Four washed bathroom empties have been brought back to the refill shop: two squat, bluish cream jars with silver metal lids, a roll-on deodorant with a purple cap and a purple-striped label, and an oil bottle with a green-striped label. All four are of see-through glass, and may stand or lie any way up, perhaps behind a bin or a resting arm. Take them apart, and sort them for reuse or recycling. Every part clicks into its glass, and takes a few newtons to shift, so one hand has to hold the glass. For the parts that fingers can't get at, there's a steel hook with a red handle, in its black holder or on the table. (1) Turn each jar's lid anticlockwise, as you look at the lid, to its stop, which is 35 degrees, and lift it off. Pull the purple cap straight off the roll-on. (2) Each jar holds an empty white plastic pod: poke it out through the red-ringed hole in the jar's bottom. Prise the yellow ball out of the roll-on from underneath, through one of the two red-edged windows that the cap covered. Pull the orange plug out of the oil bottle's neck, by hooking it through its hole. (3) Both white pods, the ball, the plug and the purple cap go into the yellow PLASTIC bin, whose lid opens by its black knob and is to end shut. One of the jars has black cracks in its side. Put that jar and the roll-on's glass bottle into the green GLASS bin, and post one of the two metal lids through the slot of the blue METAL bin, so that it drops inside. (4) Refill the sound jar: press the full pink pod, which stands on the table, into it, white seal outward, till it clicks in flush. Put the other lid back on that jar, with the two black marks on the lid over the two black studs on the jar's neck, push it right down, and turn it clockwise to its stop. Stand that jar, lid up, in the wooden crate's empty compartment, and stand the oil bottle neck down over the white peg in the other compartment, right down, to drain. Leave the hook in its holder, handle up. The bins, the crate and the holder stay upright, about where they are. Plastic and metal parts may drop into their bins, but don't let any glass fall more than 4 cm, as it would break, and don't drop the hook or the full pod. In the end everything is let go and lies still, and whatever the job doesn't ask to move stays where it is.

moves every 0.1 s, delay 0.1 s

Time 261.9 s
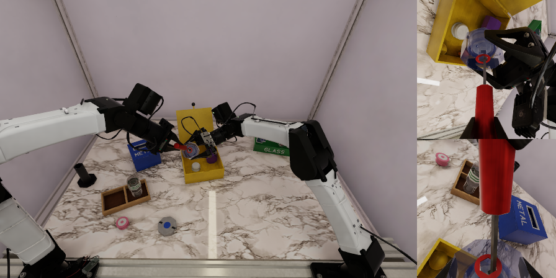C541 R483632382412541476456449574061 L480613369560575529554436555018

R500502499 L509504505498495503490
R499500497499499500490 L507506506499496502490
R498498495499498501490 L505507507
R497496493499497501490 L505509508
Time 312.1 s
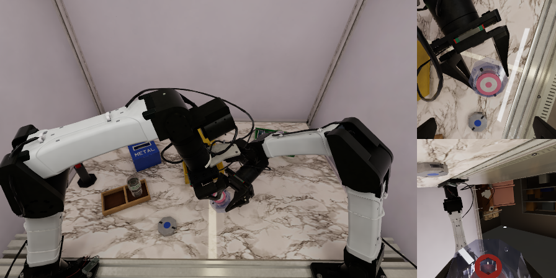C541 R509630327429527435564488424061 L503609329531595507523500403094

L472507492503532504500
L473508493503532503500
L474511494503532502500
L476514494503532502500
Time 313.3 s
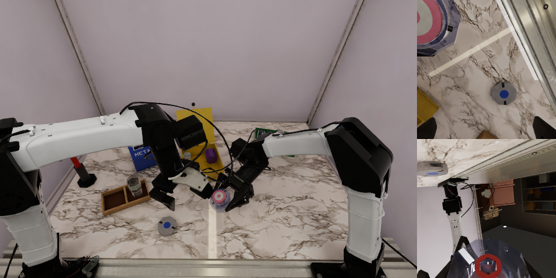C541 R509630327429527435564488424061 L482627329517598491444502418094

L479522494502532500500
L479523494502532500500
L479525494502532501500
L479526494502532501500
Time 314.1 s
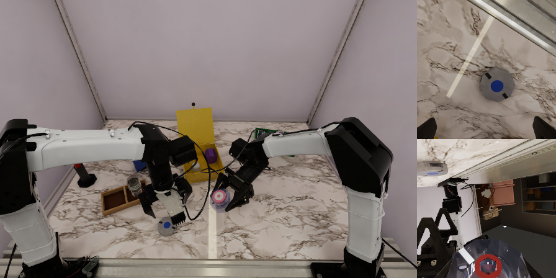C541 R509630327429527435564488424061 L473641327509599486411502454094

L487518495502519502500
L487515495502516502500
L488515494501514503500
L488515494501512503500
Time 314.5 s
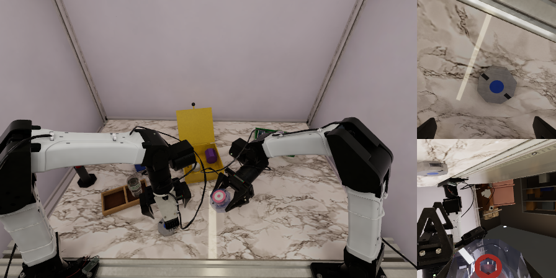C541 R509630327429527435564488424061 L472645328508599487406503466094

L489515493500511503500
L488516493500510504500
L489516492500509504500
L489517492500509505500
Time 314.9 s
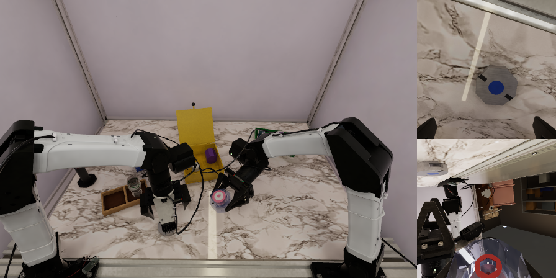C541 R509630327429527435564488424061 L472646328508599488404505471094

L489515491499508505500
L489513491499506505500
L489512491498505505500
L488512490498504505500
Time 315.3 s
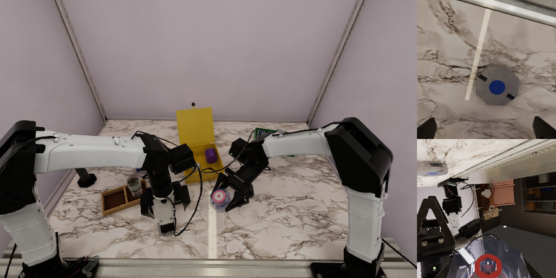C541 R509630327429527435564488424061 L472648328508599489404505474094

L488511490498504506500
L488511490498504506500
L490508492498503505500
L493505494499502503500
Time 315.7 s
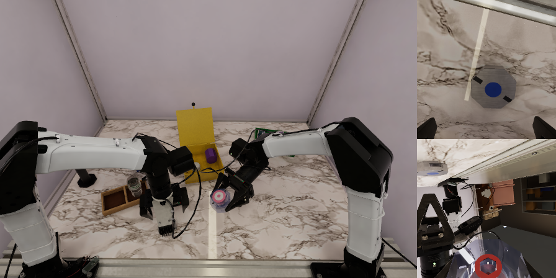C541 R509630327429527435564488424061 L470650328506599489403503476094

L496502495
L497501497
hold
hold
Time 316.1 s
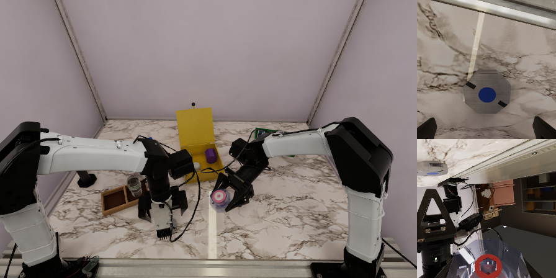C541 R509630327429527435564488424061 L470651327504599488403502477094

hold
R507503511503503498490 L502507498500499499500
R515506521507506497490 L505515497501499498500
R523509531511509494490 L506522497
R529512539516512491490 L509525499502499497500
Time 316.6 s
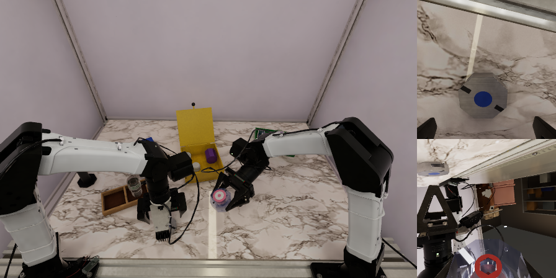C541 R511630329427528438562489422061 L468654325503599487402500478094

R530514540518512490490 L508525499501498498500
R528516538519511490490 L505525498500498499500
R519515528515507492490 L505517499
R511514519511504493490 L506509501501498498500
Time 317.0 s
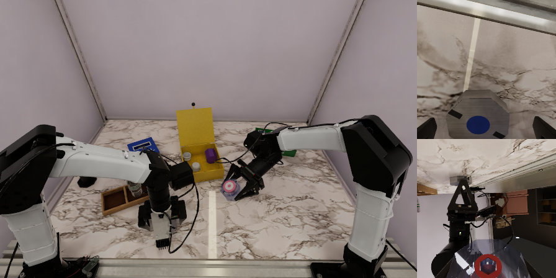C541 R519632339422539451551494414061 L468661323501599486402498479094

R506511512508501495490 L508503503501498497500
R504509509507500496490 L507501503501498497500
R503508508507500497490 L506501502501498498500
R503507509507501497490 L506501502501498498500
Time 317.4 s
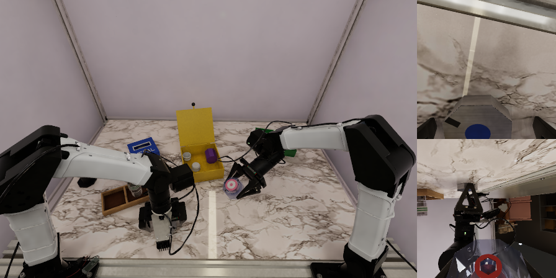C541 R520633340423542452552496414061 L468662324502599487402499479094

R502506508505501498490 L505501501501498498460
R502504507504501499490 L503501501500499499460
R501502505 L502501500500499499460
R500500503 L500501499499500500460
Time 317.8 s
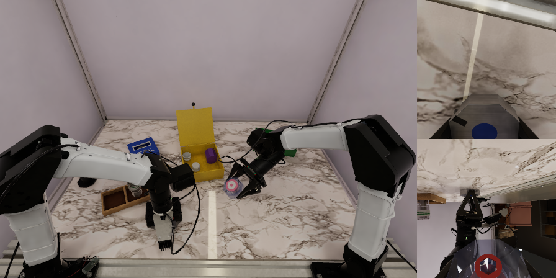C541 R520635341424545454551498414061 L470662324504599488403501477058

L500501499499500500460
L499501499499500500460
L495498496498500502490
L490495493497500504490
L495483496498500502490
L500471499500500500490
L504457501500495497490
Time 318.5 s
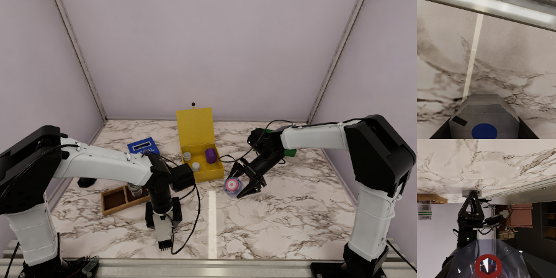C541 R520635342424546454551499414061 L468660323501599486403498477058

L512444505501491493490
L512449506502491492490
L517449505501488491490
L520452503500486491490
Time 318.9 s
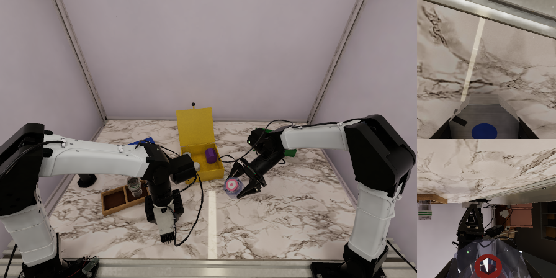C541 R520635342424546454551499414061 L472651325507599489404503471058

L523453504500485490490
L530450506500484488490
L532450507500482488490
L531453507500483488490
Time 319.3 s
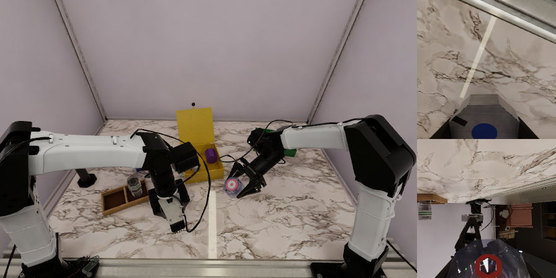C541 R520635342424546454551499414061 L480639328517598492412511454058

L534455507500483488490
L534460506499482489490
L533464506499484490490
L536466508499483489490
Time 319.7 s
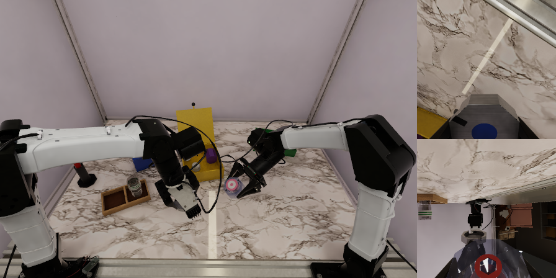C541 R520635342424546454551499414061 L489630330526596496421519441058

L537466509499482489490
L534469509499483489490
L538468511500482488490
L539468512500481487490
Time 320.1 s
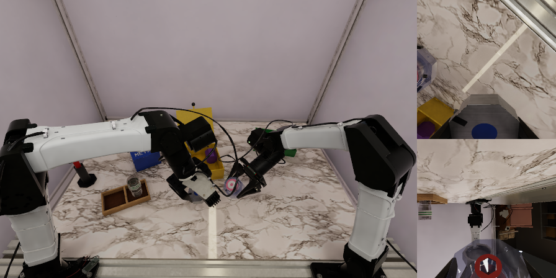C541 R520635342424546454551499414061 L499624332533594499433523429058

L537470513501483488490
L537474515502483488490
L535477516503483488490
L534478517504484488490
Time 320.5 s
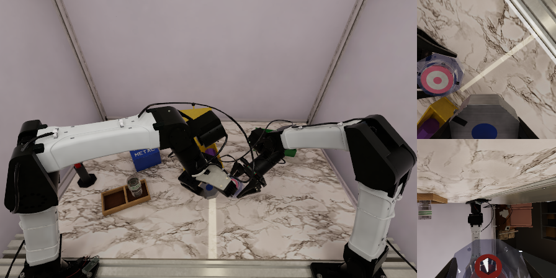C541 R520634342424546454551499414061 L506621334538593502444525421058

L531479516505487488490
L527482515505489488490
L524484515505491489490
L522486514505492489490
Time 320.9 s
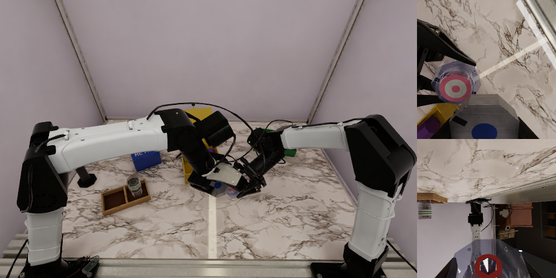C541 R520634342424545454551499414061 L512621336542591507455527415058

L520489513505493490490
L519489512505494491490
L518491511505494492490
L517495510504494493490
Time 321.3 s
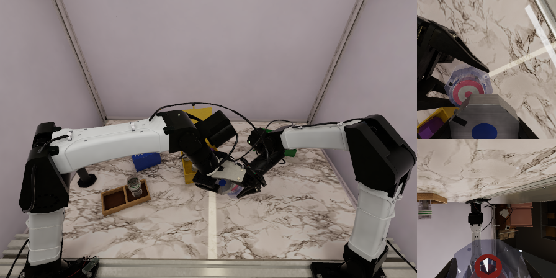C541 R520634342424545454551499414061 L515621338545589510460530413058

L515495509504495493490
L512493509504497494490
L510490508504498494490
L509489508504498494490
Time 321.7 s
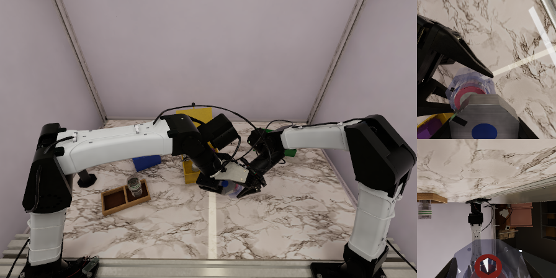C541 R520634342424545454551499414061 L516623338545589511463530412058

L509488507504498494490
L508489507504499495490
L507490506504499495490
L505491504503500497490
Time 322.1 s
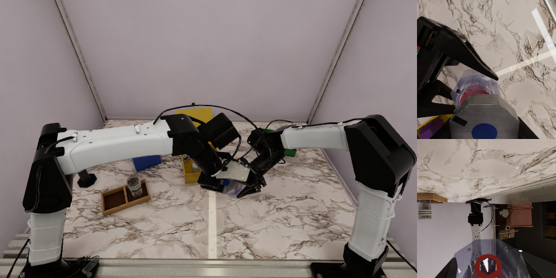C541 R520634342424545454551499414061 L518622339547587513464532412058

L503493503502500497490
L501494501
L500495500
L499495500
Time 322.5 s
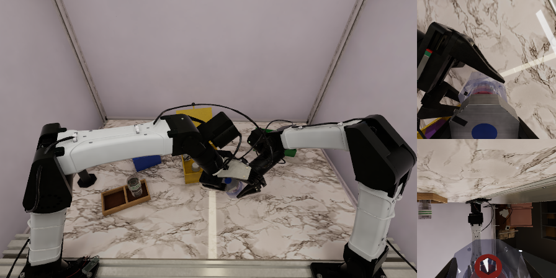C541 R520634342424545454551499414061 L519621340549586515465534413058

L499496499
L498496499
L498496499
L499497499
L498497499
L499497499
L499497499
L499497499
L499498499
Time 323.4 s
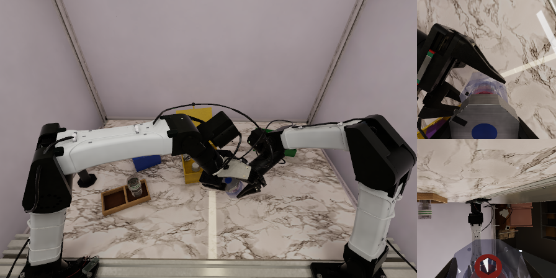C541 R520634342424545454551499414061 L519621340549586515465535413058

hold
hold
hold
hold
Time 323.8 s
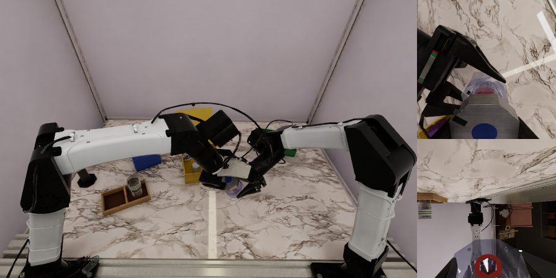C541 R520634342424545454551499414061 L518620340549586515466535413058

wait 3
L501504501501499502490
L502507502
L503508503
L505511503502499502490
L506513503502499503490
L507516503501499503490
L507515503501499503490
L506515504501499503490
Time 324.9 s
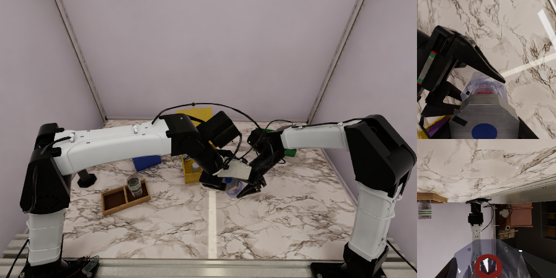C541 R520634342424545454551499414061 L519620340549586516465536413058

L506515505
L506515504
L506515504
L507514504
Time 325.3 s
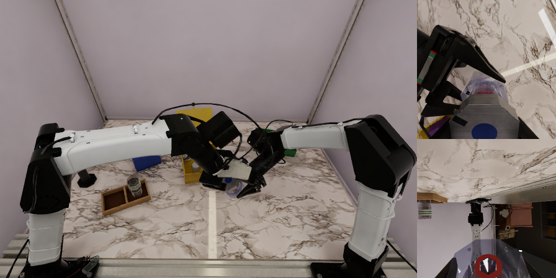C541 R520634342424545454551499414061 L519621340548586516465536413058

L506512504
L505505503
L504495503
L504493502
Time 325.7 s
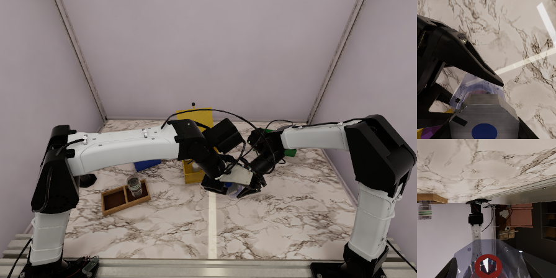C541 R520635342424546454551499414061 L519625341545588516464534413058

L503494501
L502497500
hold
hold
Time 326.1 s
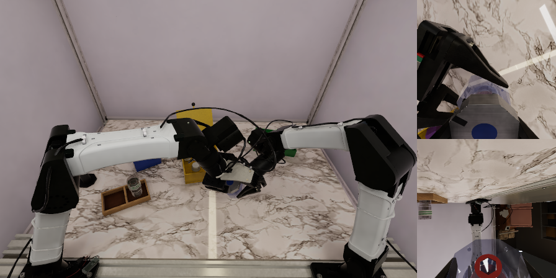C541 R520634342424545454551499414061 L520624341547587517465536414058

hold
R499498499499500501490
R499496499498500502490
R498493498497500504490
R497492498497500505490
R497494498498500504490
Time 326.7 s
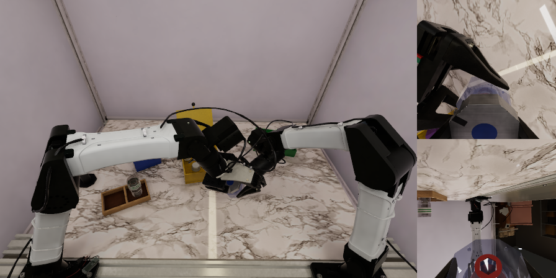C541 R520633341422543453551499414061 L520624341547587517465536413058

R498496499
R499498499
hold
hold
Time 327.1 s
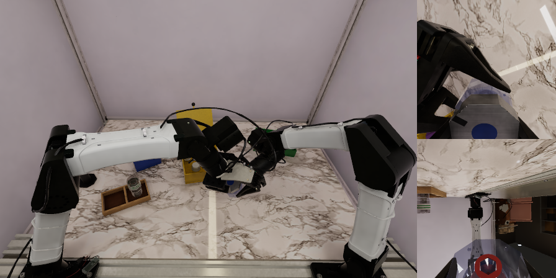C541 R520632341422541453551499414061 L521624341547587517465536413058

hold
R499496499499499502490 L499506501497501502490
R497493498499499503490 L499512503495501504490
R496489497499499504490 L498517503495501505490
R495488497499499505490 L499522501495502505490
R496487498499499505490 L499522500495502504490
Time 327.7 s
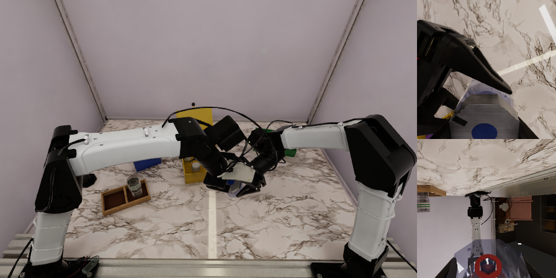C541 R520632341421540453551498414061 L521624341546587517465535413058

R495484498499499507490 L498524500495502505490
R495483498499499507490 L497524500496502505490
R494480497499498509490 L496527499496503506490
R493477497499498510490 L496530500496503507490
R492475497499498511490 L495532500495503508490
R492475497498498511490 L495532499495501507490
R493475497498498511490 L496532498494500507490
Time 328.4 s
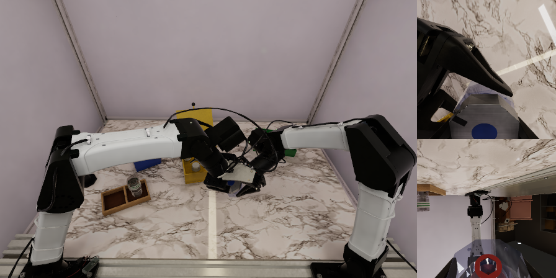C541 R519632341421539453551499414061 L521625341546587516465534413058

R493475497498498511490 L496532498494499507490
R493475497498498511490 L496532498494500507490
R492475497498498510490 L496532498495500507490
R492475497498498510490 L495532498495500507490
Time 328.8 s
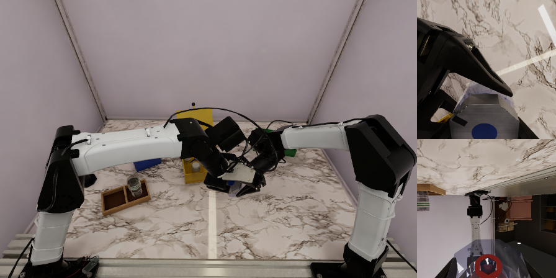C541 R519632341421539453551499414061 L521625341546587516465534413058

R492475497498498510490 L496532498495500507490
R492476498498499510490 L495532498495500507490
R492476498498499510490 L495532498495500507490
R492477498498499510490 L495532499495500507490
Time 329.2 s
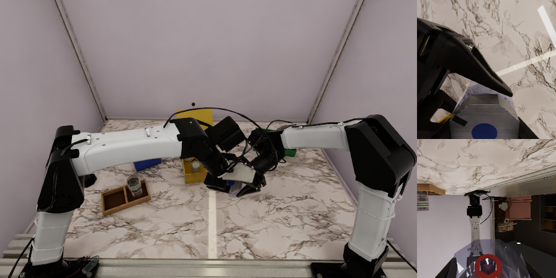C541 R520631341421539452551499414061 L521625341546587516465534413058

R493477498498499510490 L495532499495500507490
R493477498498499510490 L495532500497505508490
R493477498498499510490 L494532501499511510490
R493477498498499510490 L495532501502517511490
R493478497498499510490 L495533500503522512490
R496487497497499506490 L497529499504524511490
